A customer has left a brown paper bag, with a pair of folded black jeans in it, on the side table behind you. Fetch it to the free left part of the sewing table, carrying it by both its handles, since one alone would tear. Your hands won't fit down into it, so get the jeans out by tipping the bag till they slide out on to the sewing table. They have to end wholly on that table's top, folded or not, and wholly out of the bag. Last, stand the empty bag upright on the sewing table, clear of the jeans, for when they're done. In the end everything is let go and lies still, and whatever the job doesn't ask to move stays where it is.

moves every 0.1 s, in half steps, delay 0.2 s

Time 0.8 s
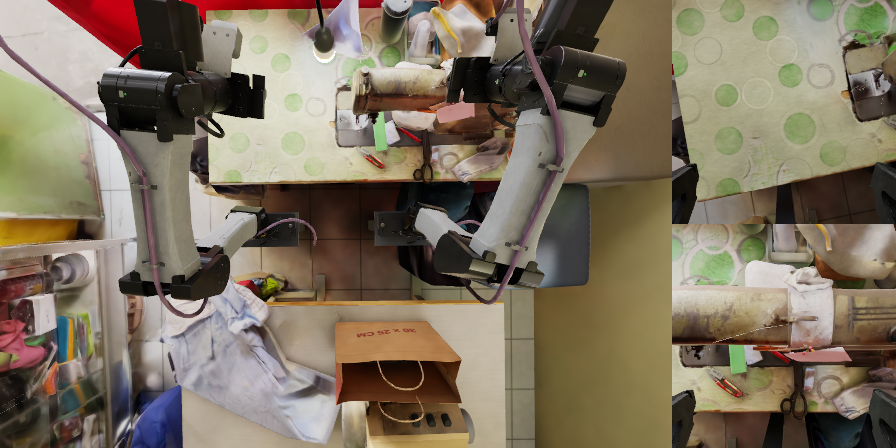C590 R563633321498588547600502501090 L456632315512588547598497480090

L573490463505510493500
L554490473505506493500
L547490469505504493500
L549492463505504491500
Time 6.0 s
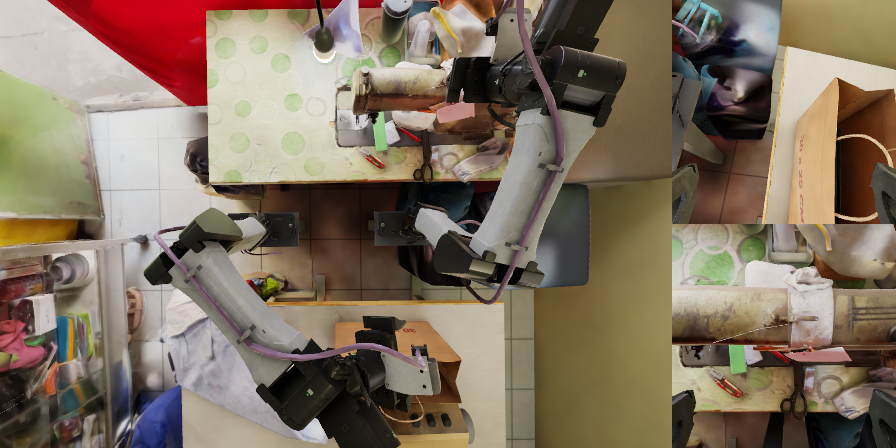C590 R563633321498588547600502501090 L531627192573568497512482402090

L516496440505500491500
L514502442505500491500
L510504441505500489500
L509502429507502489500
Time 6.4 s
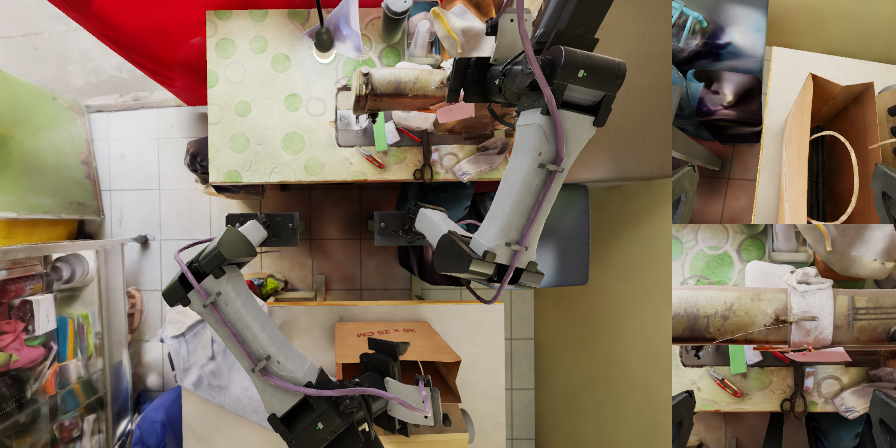C590 R563633321498588547600502501090 L533629182574568496508485401090

L508504439505500489500
L507504449505498491500
L504502463503498492500
L504496463503498490500
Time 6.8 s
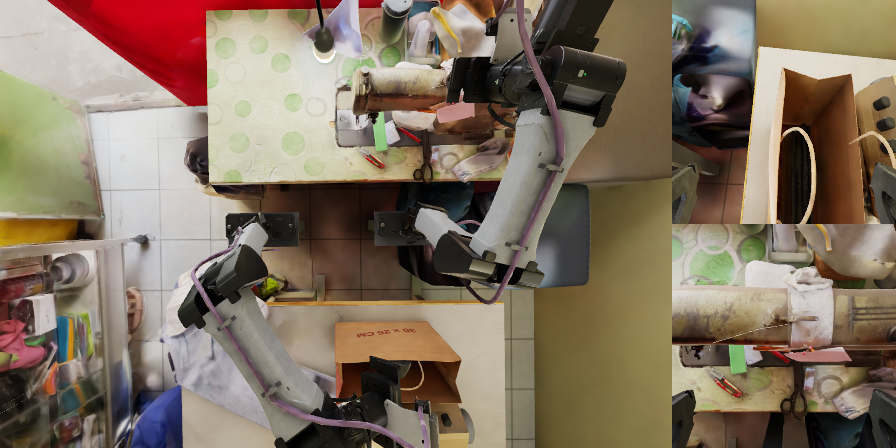C590 R563633321498588547600502501090 L533632170575566496504489401090

L501500468503498492500
L503500470503498492500
L504498476501496492500
L504496478501496494500
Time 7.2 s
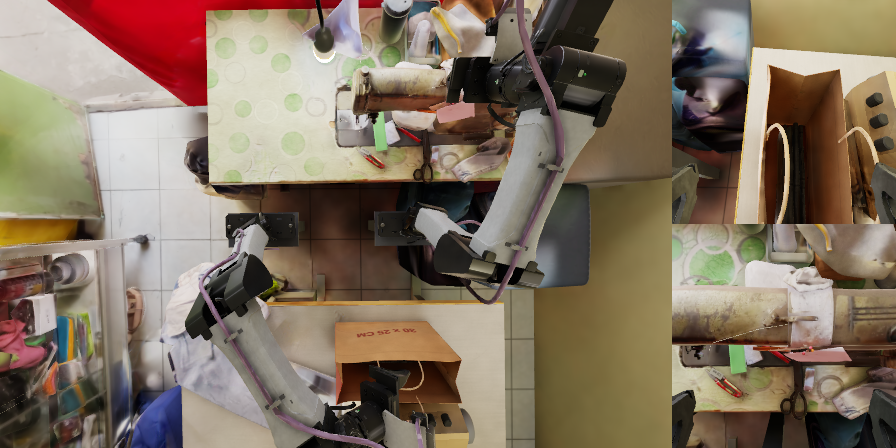C590 R563633321498588547600502501090 L533634166576565496502491400090

L504494480499496494500
L504496480501498494500
L500500484503498494500
L501498486503498494500
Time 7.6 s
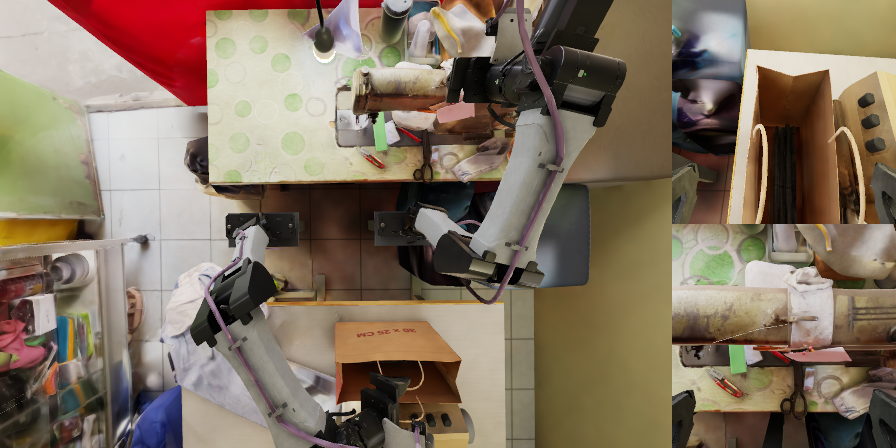C590 R563633321498588547600502501090 L533634163577564495502490400090

L503496490501496494500
L503492494499496494500
L506490495499496494500
L504492496499496494500
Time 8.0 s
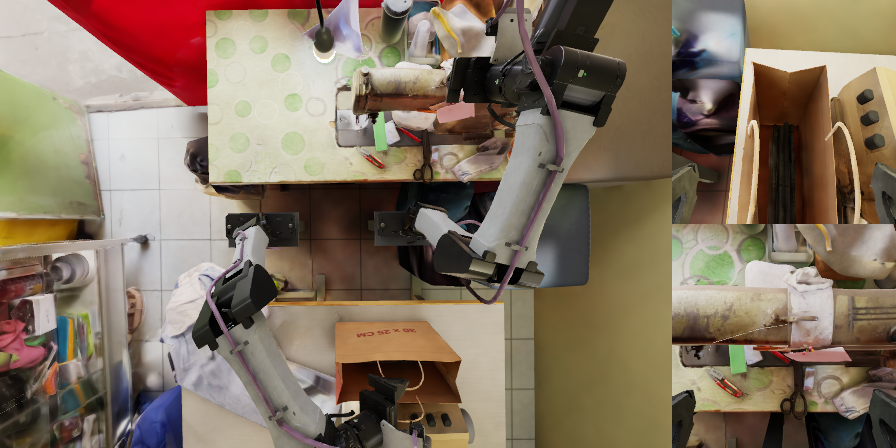C590 R563633321498588547600502501090 L533635162577564496501492400090

L504492496500496496500
L504494496
L502496498
hold
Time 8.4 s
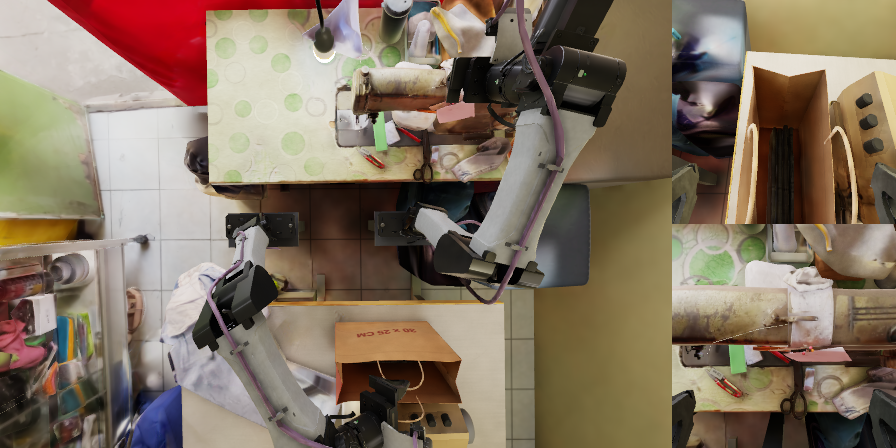C590 R563633321498588547600502501090 L534634161578562496502490400090

L498504504
L496504502
L498504502
hold
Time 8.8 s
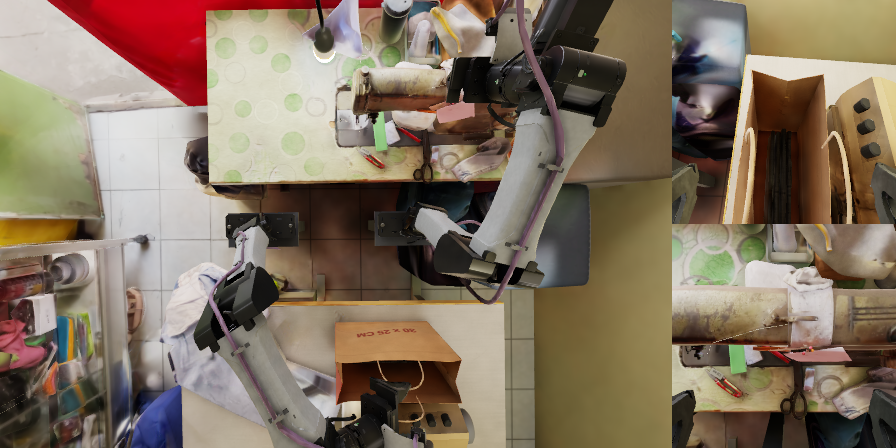C590 R563633321498588547600502501090 L534634161578562497503491400090

hold
hold
hold
hold
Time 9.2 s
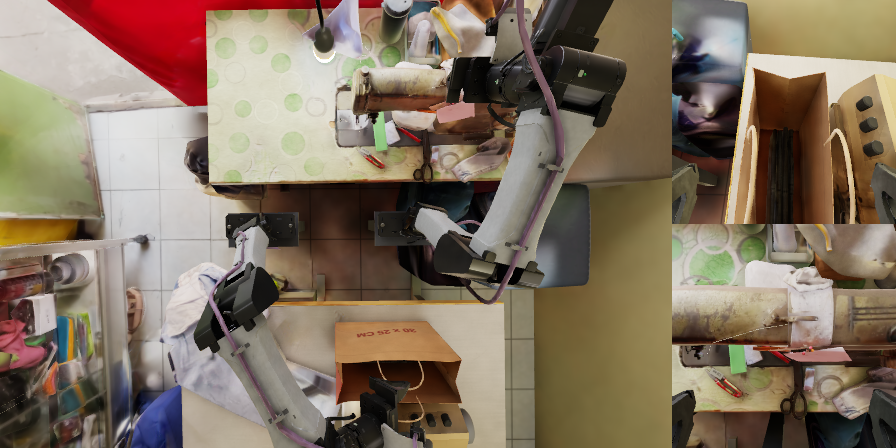C590 R563633321498588547600502501090 L533634161578562497503491400090

L507520491500502500500
L515540487
L515540487
L517550486502504500500
L517548486
L517546488
L513532491
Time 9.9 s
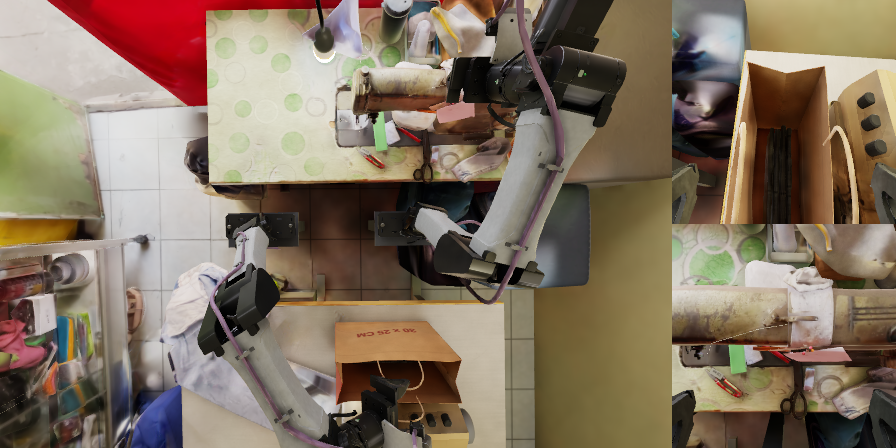C590 R563633321498588547600502501090 L535640159578562497503492400090

L513528493
L514528495
L514532497
L514532499
